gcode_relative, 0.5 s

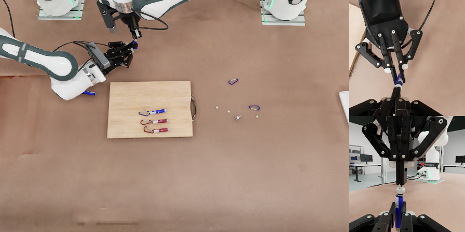R 256 -146 88, -64 77 0, 77 64 0, 13. L 251 -133 140, -1 0 -100, -92 -40 0, 2. Camera 872 23 1030, -32 0 -95, -1 100 0

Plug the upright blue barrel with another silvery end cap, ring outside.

T1 G91 G1 X0.0 Y0.0 Z0.0 A0.0 B0.0 C0.0 S0.0
T2 G91 G1 X-0.1 Y-0.1 Z-0.5 A0.0 B0.0 C0.0 S0.0
